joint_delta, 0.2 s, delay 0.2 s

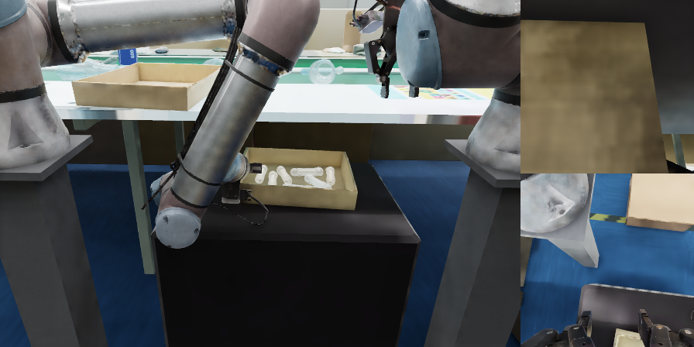R joints 92 -120 150 -110 -91 -4, 180 -249 70, -15 -2 -99, -11 99 -1, 52. L joints 10 -5 124 -236 -29 -59, 424 69 -198, 90 -8 -43, 8 100 -1, 9. Camera -528 1 217, 91 1 -41, 2 -100 1

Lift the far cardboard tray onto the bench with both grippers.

R526544534423505526501 L435470564653531290491
